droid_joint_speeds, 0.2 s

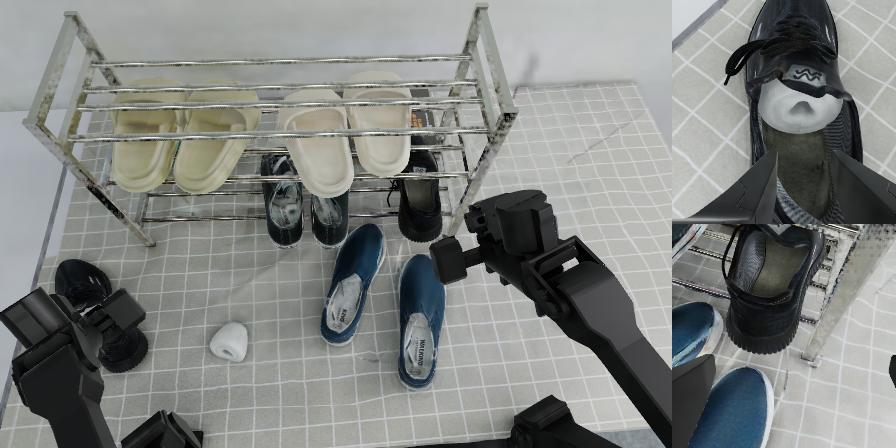R joints 24 63 63 -45 10 3, 296 -195 222, 70 13 -70, 27 -96 8, 86. L joints 38 49 34 -40 0 -2, 187 445 118, 45 36 -81, 64 -77 2, 27. Camera -20 37 864, 47 -2 -88, -4 -100 0

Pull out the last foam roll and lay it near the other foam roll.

[0.00, 0.00, 0.00, 0.00, 0.00, 0.00, 0.00, 0.04, 0.08, -0.03, 0.10, 0.05, 0.07, 0.75]
